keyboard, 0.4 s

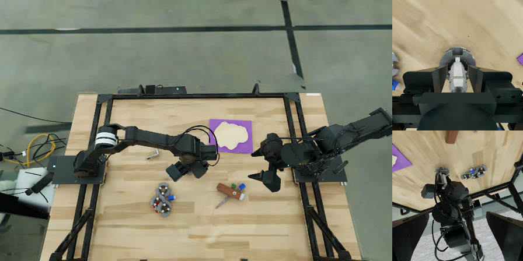R 180 775 236, -72 70 2, -25 -24 -94, 80. L -41 998 305, -1 100 3, 75 -2 66, 34. Camera 1042, -1 91 43, 100 1 0

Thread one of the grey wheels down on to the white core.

L> r8 z11
